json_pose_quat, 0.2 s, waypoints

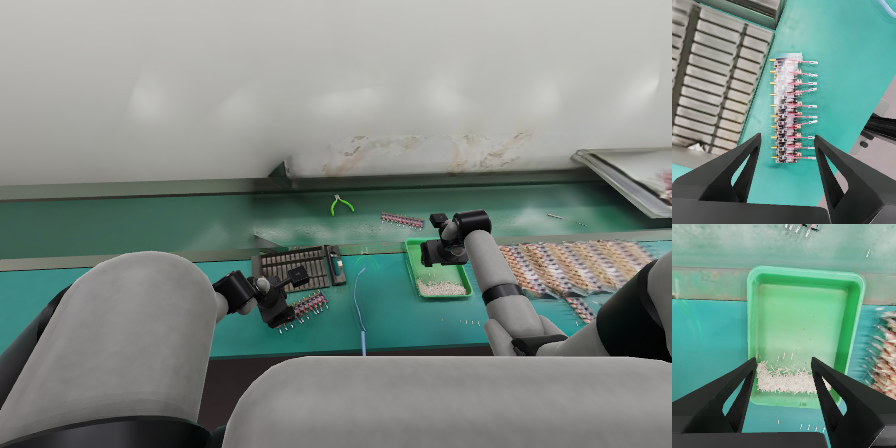R 541 -238 70, 33 4 -94, 9 -100 -1, 67. L 405 184 40, 18 -34 -93, -88 -47 0, 66. Base. Camera 63 59 712, 70 -1 -72, 0 -100 1
{"right": {"position": [0.541, -0.238, 0.070], "rotation": [0.015, -0.985, -0.045, -0.168], "gripper": 0.067}, "left": {"position": [0.405, 0.184, 0.040], "rotation": [0.101, 0.841, -0.505, 0.165], "gripper": 0.066}, "base": [0.000, 0.000, 0.000]}

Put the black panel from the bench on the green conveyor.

{"right": {"position": [0.542, -0.227, 0.068], "rotation": [0.034, -0.976, -0.127, -0.173], "gripper": 0.068}, "left": {"position": [0.404, 0.184, 0.040], "rotation": [0.103, 0.840, -0.506, 0.167], "gripper": 0.068}}
